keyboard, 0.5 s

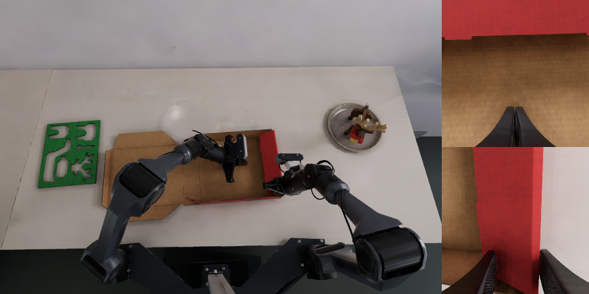R 193 901 212, -25 97 7, 97 24 7, 36. L 79 941 314, 68 73 1, 2 -1 -100, 0. Camera 956, 0 93 37, 100 0 0

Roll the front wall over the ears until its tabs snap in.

R> a3 f4 k2 q1 l9 x1
